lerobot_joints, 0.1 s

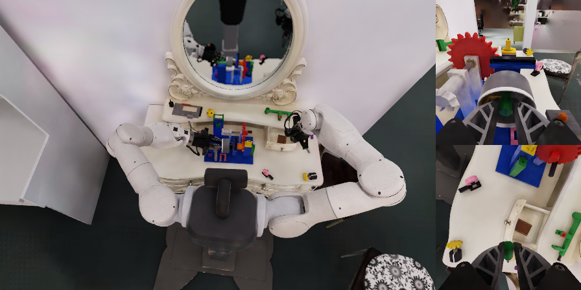R joints 77 -36 -83 -112 34 5 56, 388 -306 232, 19 10 -98, 94 28 21, 12. L joints -7 -51 54 -85 -84 -34 -38, 407 18 98, 0 -94 -34, -100 -1 2, 15. Camera -199 12 1242, 47 2 -88, 6 -100 1
{"right_j1.pos": 77.1, "right_j2.pos": -35.8, "right_j3.pos": -82.9, "right_j4.pos": -112.2, "right_j5.pos": 34.0, "right_j6.pos": 4.8, "right_j7.pos": 56.0, "right_grip.pos": 15, "left_j1.pos": -6.8, "left_j2.pos": -51.3, "left_j3.pos": 54.1, "left_j4.pos": -85.2, "left_j5.pos": -83.9, "left_j6.pos": -34.1, "left_j7.pos": -37.9, "left_grip.pos": 18}

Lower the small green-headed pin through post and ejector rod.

{"right_j1.pos": 74.3, "right_j2.pos": -35.7, "right_j3.pos": -82.0, "right_j4.pos": -111.0, "right_j5.pos": 36.4, "right_j6.pos": 2.9, "right_j7.pos": 55.7, "right_grip.pos": 0, "left_j1.pos": -6.8, "left_j2.pos": -51.3, "left_j3.pos": 54.1, "left_j4.pos": -85.2, "left_j5.pos": -83.9, "left_j6.pos": -34.1, "left_j7.pos": -37.9, "left_grip.pos": 0}
